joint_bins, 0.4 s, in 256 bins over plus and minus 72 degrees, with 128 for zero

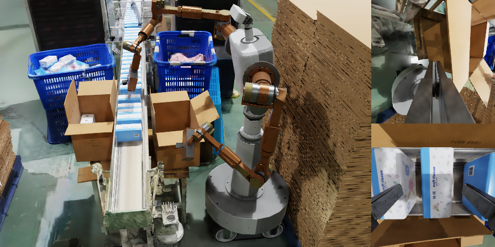R joints 13 62 -4 -77 80 74 66, 603 -219 468, 27 -6 -96, 1 -100 6, 84. L joints 72 94 -67 -115 -29 80 -42, 317 145 312, 17 -65 -74, -11 -76 64, 0. Camera 458 1622 1490, -9 -82 -56, -99 10 0

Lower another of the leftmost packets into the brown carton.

124 127 127 128 126 124 127 255 128 128 128 128 128 128 128 0
